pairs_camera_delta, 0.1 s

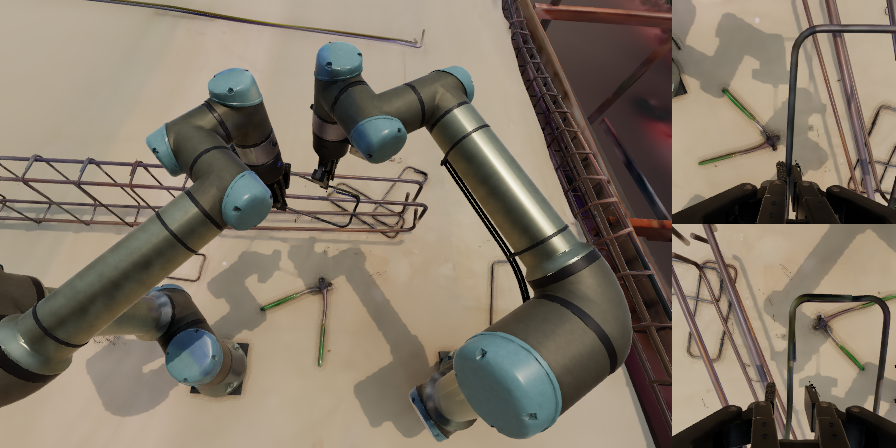R -22 -105 786, -9 49 87, -37 79 -48, 28. L -128 -46 777, 12 54 83, 37 -80 47, 6. Camera 1030, 1 -50 -86

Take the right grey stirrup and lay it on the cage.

R: position x=+0 y=-8 z=-14 grip=+1 | L: position x=+0 y=+0 z=+0 grip=-6
